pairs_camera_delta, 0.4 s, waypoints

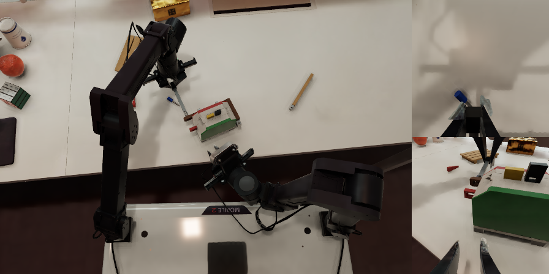R 24 45 878, -58 -60 55, 78 -59 19, 19. L -106 -167 951, 0 32 95, 91 -39 13, 16. Camera 902, -1 -33 -95

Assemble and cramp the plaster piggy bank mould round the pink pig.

R: position x=+0 y=+0 z=+0 rotation rx=+0.0 ry=+0.0 rz=+0.1 grip=+1 | L: position x=+16 y=+31 z=-10 rotation rx=-0.4 ry=+0.1 rz=+0.2 grip=-16
